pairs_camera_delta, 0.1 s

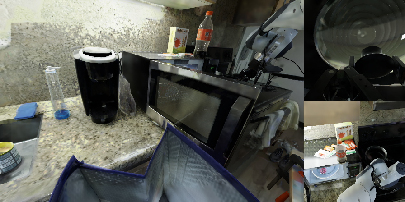R 603 -128 870, -21 66 72, -94 8 -34, 60. Camera 365, 7 -90 -43

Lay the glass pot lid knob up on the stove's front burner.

position x=+5 y=+11 z=+9 rotation rx=+1.4 ry=-0.1 rz=-0.1 grip=-40
